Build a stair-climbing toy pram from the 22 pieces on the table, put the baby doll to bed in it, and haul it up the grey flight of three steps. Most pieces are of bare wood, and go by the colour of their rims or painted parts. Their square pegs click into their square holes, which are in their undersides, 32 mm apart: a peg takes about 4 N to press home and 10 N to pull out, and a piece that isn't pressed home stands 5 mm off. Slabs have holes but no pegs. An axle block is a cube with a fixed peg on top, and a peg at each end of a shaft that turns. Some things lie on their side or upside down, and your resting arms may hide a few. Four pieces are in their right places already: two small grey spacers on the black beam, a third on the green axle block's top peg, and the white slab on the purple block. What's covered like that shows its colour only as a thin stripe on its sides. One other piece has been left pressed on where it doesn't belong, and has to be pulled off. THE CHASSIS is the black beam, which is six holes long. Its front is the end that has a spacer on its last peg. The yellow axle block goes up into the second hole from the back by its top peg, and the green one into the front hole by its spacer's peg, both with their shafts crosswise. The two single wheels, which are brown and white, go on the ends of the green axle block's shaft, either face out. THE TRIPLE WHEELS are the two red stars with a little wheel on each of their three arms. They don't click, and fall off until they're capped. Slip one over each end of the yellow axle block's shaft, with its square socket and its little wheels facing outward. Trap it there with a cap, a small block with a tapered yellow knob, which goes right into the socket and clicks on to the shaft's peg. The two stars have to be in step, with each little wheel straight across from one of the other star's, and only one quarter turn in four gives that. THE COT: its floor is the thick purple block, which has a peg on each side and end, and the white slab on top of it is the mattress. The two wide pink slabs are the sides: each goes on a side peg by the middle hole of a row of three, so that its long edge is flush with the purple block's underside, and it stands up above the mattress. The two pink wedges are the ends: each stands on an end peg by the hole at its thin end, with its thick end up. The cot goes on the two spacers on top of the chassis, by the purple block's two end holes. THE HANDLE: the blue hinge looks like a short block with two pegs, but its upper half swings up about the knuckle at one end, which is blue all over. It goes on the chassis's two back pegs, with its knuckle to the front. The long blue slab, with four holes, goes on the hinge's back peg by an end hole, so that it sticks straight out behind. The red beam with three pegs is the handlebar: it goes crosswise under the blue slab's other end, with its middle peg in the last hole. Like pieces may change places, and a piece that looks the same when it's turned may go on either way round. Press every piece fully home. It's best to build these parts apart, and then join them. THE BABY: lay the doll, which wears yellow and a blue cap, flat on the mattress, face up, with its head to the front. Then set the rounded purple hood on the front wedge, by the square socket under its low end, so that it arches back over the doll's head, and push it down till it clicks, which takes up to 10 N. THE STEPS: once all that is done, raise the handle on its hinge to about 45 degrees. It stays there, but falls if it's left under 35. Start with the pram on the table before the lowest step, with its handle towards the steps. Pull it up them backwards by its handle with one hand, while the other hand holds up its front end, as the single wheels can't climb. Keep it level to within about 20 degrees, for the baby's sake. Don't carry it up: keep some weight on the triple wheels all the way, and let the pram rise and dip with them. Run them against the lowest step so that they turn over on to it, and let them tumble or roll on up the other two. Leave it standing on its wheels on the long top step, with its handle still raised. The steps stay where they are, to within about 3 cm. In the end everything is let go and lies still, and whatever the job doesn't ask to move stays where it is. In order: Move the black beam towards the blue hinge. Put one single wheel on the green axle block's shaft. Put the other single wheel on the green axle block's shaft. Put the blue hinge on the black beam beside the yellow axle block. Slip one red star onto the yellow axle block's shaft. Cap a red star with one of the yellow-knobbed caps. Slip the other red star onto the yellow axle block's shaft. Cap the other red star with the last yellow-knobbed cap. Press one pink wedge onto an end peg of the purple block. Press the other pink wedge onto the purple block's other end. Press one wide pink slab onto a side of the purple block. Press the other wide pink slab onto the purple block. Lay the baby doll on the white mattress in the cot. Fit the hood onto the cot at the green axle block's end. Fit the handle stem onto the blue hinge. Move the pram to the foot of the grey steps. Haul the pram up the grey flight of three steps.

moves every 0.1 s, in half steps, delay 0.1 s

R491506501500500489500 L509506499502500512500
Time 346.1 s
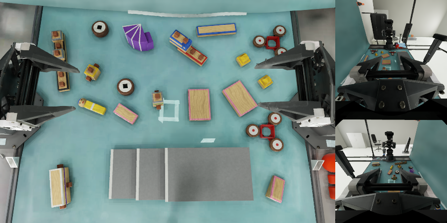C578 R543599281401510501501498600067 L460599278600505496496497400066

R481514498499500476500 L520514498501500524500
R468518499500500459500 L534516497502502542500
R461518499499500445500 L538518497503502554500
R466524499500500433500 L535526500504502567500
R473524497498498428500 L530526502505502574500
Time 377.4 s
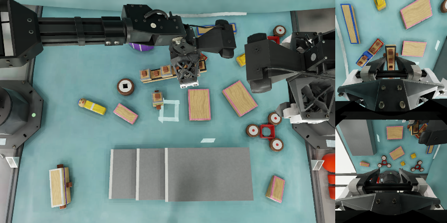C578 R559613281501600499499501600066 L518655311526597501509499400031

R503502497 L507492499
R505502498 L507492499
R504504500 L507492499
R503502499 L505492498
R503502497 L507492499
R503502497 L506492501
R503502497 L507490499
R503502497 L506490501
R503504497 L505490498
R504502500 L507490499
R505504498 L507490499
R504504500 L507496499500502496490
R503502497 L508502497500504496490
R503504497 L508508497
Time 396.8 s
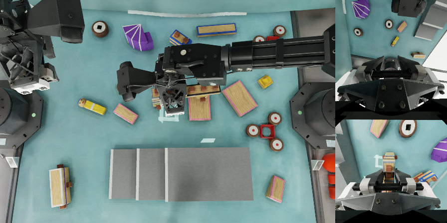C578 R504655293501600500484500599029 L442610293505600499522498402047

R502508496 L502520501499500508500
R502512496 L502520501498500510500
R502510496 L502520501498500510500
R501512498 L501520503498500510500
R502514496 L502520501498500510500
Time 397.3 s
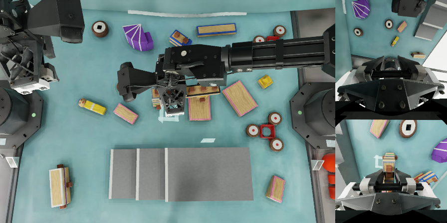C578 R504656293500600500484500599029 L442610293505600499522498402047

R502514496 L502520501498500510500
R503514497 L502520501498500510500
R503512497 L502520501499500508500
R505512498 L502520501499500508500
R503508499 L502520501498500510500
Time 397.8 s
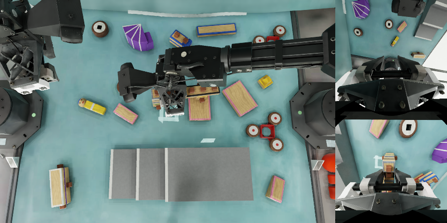C578 R504657293500600500484500599029 L442610293505600499522498402047

R499504502 L502520501498500510500
L502520501498500510500
L502520501498500510500
R497502501 L502520501498500510500
L502520501498500510500
R496500500 L502520501498500510500
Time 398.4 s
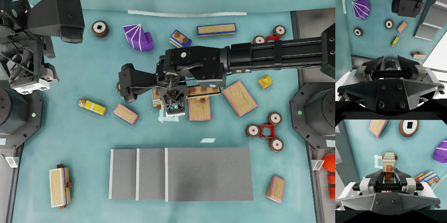C578 R505657293501600500484500599029 L442610293505600499522498402047

R496500500 L502520501499500508500
R496500500 L502520501498500510500
R496500500 L502520501498500510500
R495500502 L502520501498500510500
R495500502 L502520501498500510500
R496500500 L502520501498500510500
R496498500 L502520501498500510500
L502520501498500510500
L502522501498500510500
R496498500 L502520501499500508500
R498500499502504501490 L502520501498500510500
R503502499504508500490 L502520501498500510500
R497500503504494502490 L502520501498500510500
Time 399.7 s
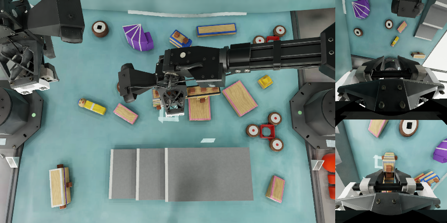C578 R505657293501600501486499599029 L442610293505600499522498402047

R491496505503478503490 L502520501498500510500
R493498501501494503490 L502520501498500510500
R494498498501516503490 L502520501498500510500
R494500499501506503490 L502520501498500510500
R494500504500484500490 L502520501498500510500
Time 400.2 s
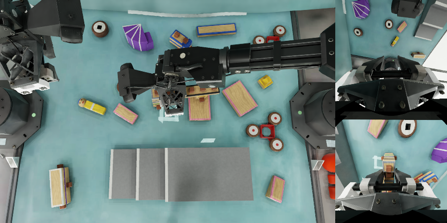C578 R504657293500600502485498599029 L442610293505600499522498402047

R496498500500494500490 L503520499498500510500
R498500495500516500490 L502520501498500510500
R498498499501506503490 L502520501498500510500
R497498503502484501490 L502520501498500510500
R497500501500488500490 L502520501498500510500
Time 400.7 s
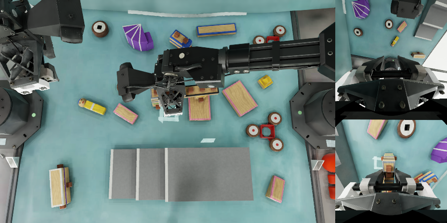C578 R504657293500600502484498599029 L442610293505600499522498402047

R501500498500502500490 L502520501498500510500
R502502496498508499490 L501520503498500510500
R505502498498506499490 L501520503498500510500
R503502497 L502520501499500508500
R503502499 L502520501499500508500
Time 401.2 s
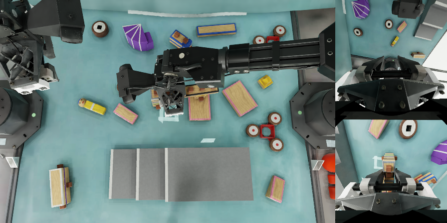C578 R504657293500600502482498598029 L442610293505600499522498402047

R504504500 L502520501498500510500
R504504500 L502520501498500510500
R504504500 L502520501498500510500
R503502499 L502520501498500510500
R505502498 L502520501498500510500
R503502499 L502520501498500510500
L502520501498500510500
R503502499 L502520501498500510500
R504502500 L502520501498500510500
L502520501498500510500
R503502499 L502516501499500506500
R503502499 L500512500
L500506500
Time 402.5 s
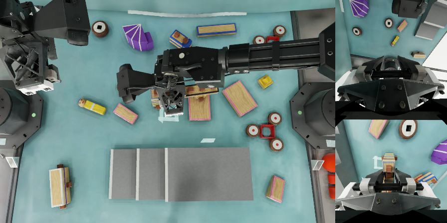C578 R504657293500600502483498598029 L442612293502600498522497402047

R505502498 L500506500
R503502499 L500506500
R504502500 L500506500
R504502500 L499506502
L499504502
R504502500 L501504503
R504502502 L500504500
R505502498 L500504500
R504502500 L502504501
R503498499498508499490 L499504502
R502492501498514499490 L499504502
R504490506498500499490 L499504502
R501486509500482504490 L502504501
R499488502500494504490 L501504503
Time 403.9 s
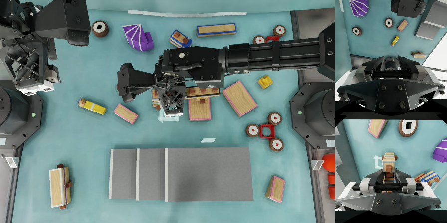C578 R504657293501600501484499599029 L442612293502600498522497402047

R499488491500514504490 L499504502
R500492496501504503490 L502504501
R493496501501482503490 L500504500
R495496502501492503490 L500504500
R496494505499514502490 L500506500
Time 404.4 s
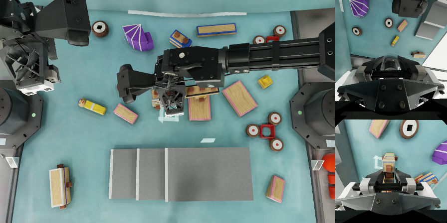C578 R504657293500600501482499598029 L442612293502600498522497402047

R501490509501502503490 L499506502
R505486513501484503490 L499504502
R507488509501496503490 L499504502
R509488499501516503490 L500504500
R506486496501506503490 L500504500
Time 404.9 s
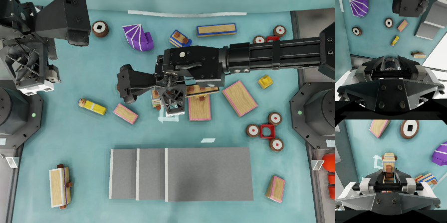C578 R504657293500600501485499599029 L442612293502600498522497402047

R502488496499484502490 L502504501
R499494491500494500490
R498498488499516497490 L499506502
R496496498501504498490 L499504502
R493498510500482500490 L499504502
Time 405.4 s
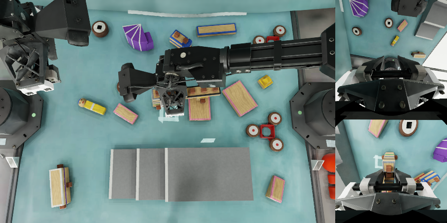C578 R505657292501600500486500599029 L442612293502600498522497402047

R501504507501492498490 L500504500
R511508505500516496490 L499504502
R505498509502506501490 L502504501
R497486512501484507490 L499504502
R499490508502494505490 L500506500
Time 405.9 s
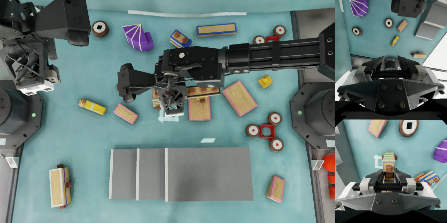C578 R504657293501600501481499598029 L442612293502600498522497402047

R501488503500516504490 L500504500
R504488502501512503490 L500504500
R502488505501496503490 L499504502
R502492501499494502490 L499504502
R501496498 L499504502
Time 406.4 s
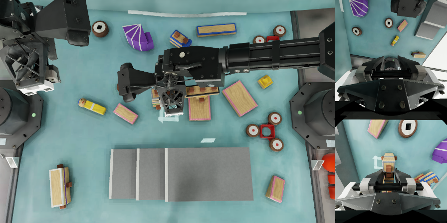C578 R504657293501600501484499599029 L442612293502600498522497402047

R500494500 L500504500
R502494501 L500504500
R502494501 L500504500
R502496501 L499504502
R504496502 L499504502
R502494501 L500504500
R504494502 L500504500
R503494499 L500504500
R501494503
R504496502 L499504502
R502494501 L499504502
R504496502 L500504500
R503494499 L502504501
R502494501 L500504500
R504496502 L499504502
R504494502 L499504502
R502494505503506499490
R502492510505512498490
R506498511504498495490 L500504500
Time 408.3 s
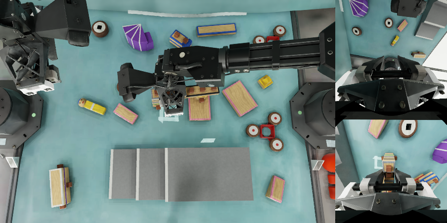C578 R504657293501600501486499599029 L442612293502600498522497402047

R506504511502480496490
R502496505502492501490
R498486504502516505490
R498488506502504505490
R501488509500480504490
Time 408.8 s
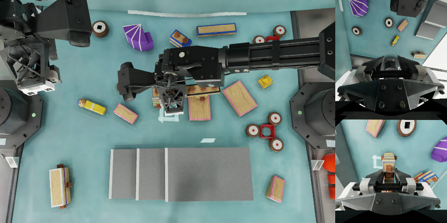C578 R504657294501600502486498599029 L442613293502600498522498402047

R503490503501490503490
R507488499501514503490
R503486497501506503490
R502486496501486503490
R499492491499494502490
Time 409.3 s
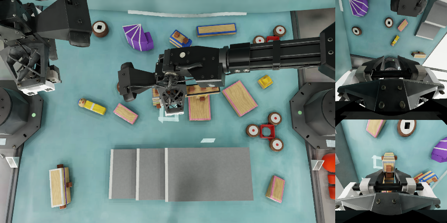C578 R505657294501600502484498599029 L442613293502600498522498402047

R498496488500514500490
R496496498500502500490
R493494510500480500490
R499492508500492500490
R507490505500516500490
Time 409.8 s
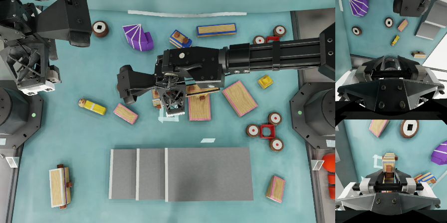C578 R504657293501600502480498598029 L442613293501600498522498402047

R505490509501506503490
R501492513502486505490
R501490503502496505490
R507490488500516504490
R504492491500506500490
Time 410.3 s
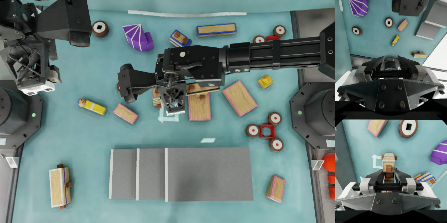C578 R505657294501600502483498598029 L442613293501600498522498402047

R501498494501484498490
R497498492501494498490
R491496490500514500490
R493498501500502500490
R492498514500480500490
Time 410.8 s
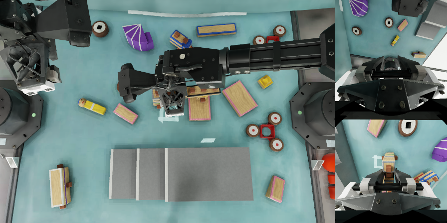C578 R505657293502600502486498599029 L442613293501600498522498402047

R497496512501492503490
R499490506500516504490
R501490509500506504490
R503492512501484503490
R506490501501496503490
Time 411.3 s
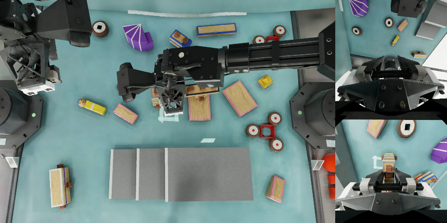C578 R504657294501600502482498598029 L442613293501600498522498402047

R505488489501518503490
R498484495500506504490
R491478501501482507490
R492478499501488507490
R494480499500504504490
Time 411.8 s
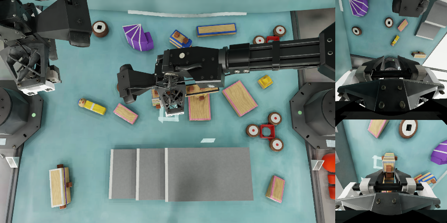C578 R504657294500600502481498598029 L442613293501600498522498402047

R499488497498508504490
R502498496497504501490
R501494498
R503496499
R502496501
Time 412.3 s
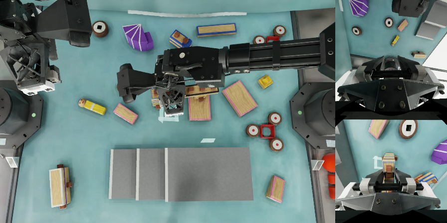C578 R504657293500600501483499599029 L442613293502600498522498402047

R502496501
R502494501
R504496502
R502494501
R502496501
R502496501
R502496501
R502496501
R502496501
R502496501
R502494501499508497490
R501492503498514495490
R501488507500498496490
R502488512501482498490
R499492508501494503490
R493494501500516504490
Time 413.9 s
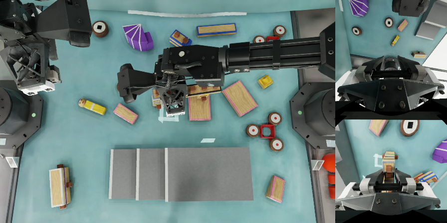C578 R505656293503600501482500598029 L442613293502600498522498402047

R490492498500504504490
R494492498501482503490
R493498495500492500490
R493502491500514500490
R491502501501502498490
